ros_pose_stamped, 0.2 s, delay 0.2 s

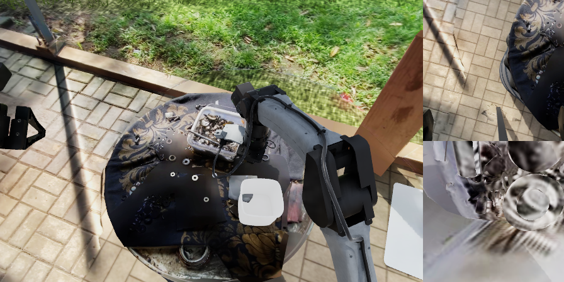R 422 -107 13, -1 -1 -100, 95 -32 -1, 12. L 275 351 306, 49 0 -87, 0 -100 0, 98. Camera 19 -24 696, 55 4 -83, 8 -100 0
right_pose: {position: {x: 0.4223, y: -0.1074, z: 0.0129}, orientation: {x: 0.812, y: 0.584, z: -0.009, w: 0.003}}
right_gripper: {position: 0.0119}
left_pose: {position: {x: 0.2748, y: 0.3506, z: 0.3062}, orientation: {x: 0.968, y: 0.001, z: 0.251, w: 0.001}}
left_gripper: {position: 0.0982}

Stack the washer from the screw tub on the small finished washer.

right_pose: {position: {x: 0.3939, y: -0.0966, z: 0.0646}, orientation: {x: 0.834, y: 0.552, z: -0.009, w: 0.001}}
right_gripper: {position: 0.0057}
left_pose: {position: {x: 0.2750, y: 0.3506, z: 0.3063}, orientation: {x: 0.968, y: 0.001, z: 0.251, w: 0.001}}
